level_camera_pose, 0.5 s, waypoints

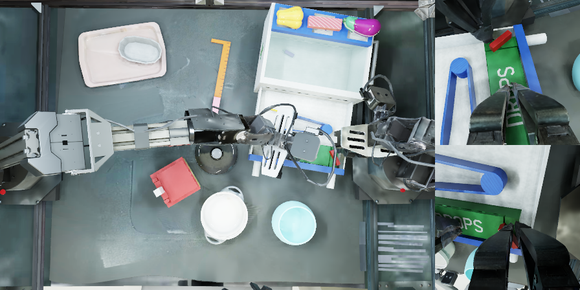R 310 758 33, -25 97 -5, 96 24 -11, 0. L 222 760 26, 77 61 -21, -27 1 -96, 0. Camera 861, 3 100 6, 100 -3 0
R578689258475597495596524489000 L555690257577561479473501404000

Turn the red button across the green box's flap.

R573689257474596495596525490000 L555691257576562479473500404000
